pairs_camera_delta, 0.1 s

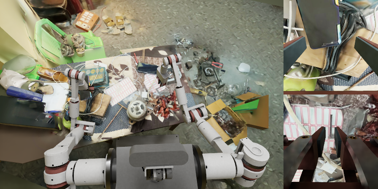R 133 -76 1266, 1 33 94, 50 81 -29, 16. L -382 -12 1210, -1 32 95, 100 -7 3, 78. Camera 1239, -1 -34 -94

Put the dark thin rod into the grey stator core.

R: position x=+1 y=+17 z=+45 rotation rx=-0.7 ry=+0.5 rz=+0.8 grip=+1 | L: position x=+0 y=+0 z=+0 rotation rx=-0.1 ry=+0.0 rz=+0.0
